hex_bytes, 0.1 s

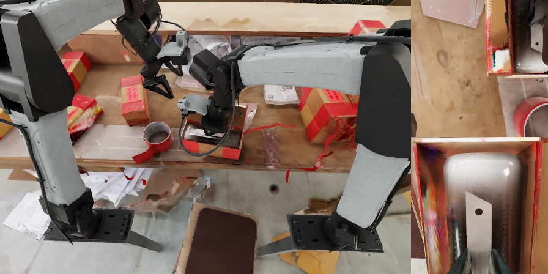R 3 473 340, -25 97 4, 22 2 98, 16. L -95 381 447, 48 87 -11, -21 -1 -98, 97. Camera 553, -1 83 56, 100 1 0

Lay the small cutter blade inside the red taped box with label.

800800800800800800B2880080080080080080000C
